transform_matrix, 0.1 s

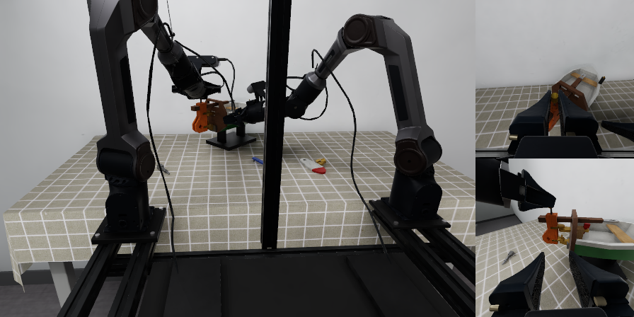R 376 70 136, 55 78 -29, 81 -58 -1, 40. L 430 166 204, 93 -11 -35, -12 -99 1, 11. Camera -560 126 375, 92 -8 -37, -8 -100 0
right matrix: 0.176 0.814 0.553 0.376 0.237 -0.580 0.779 0.070 0.956 -0.006 -0.295 0.136; gripper: 0.040
left matrix: 0.352 -0.116 0.929 0.430 -0.034 -0.993 -0.111 0.166 0.935 0.007 -0.354 0.204; gripper: 0.011

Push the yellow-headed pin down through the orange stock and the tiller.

right matrix: 0.176 0.814 0.553 0.377 0.237 -0.580 0.779 0.070 0.956 -0.006 -0.295 0.136; gripper: 0.041
left matrix: 0.355 -0.116 0.928 0.431 -0.037 -0.993 -0.110 0.165 0.934 0.005 -0.357 0.196; gripper: 0.000
